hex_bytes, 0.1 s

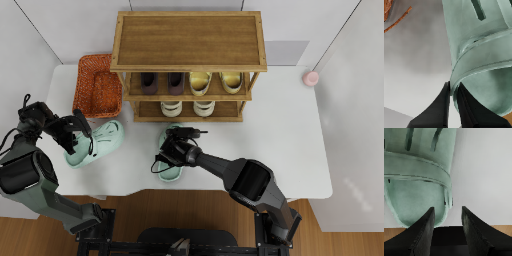R -51 944 240, 2 100 3, 100 -2 1, 32. L -444 900 306, 3 100 -6, 55 -7 -83, 10. Camera 1021, -1 93 37, 100 1 0

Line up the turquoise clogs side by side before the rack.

80480F7D1800800800A9C8888707CC8028077D6FFF
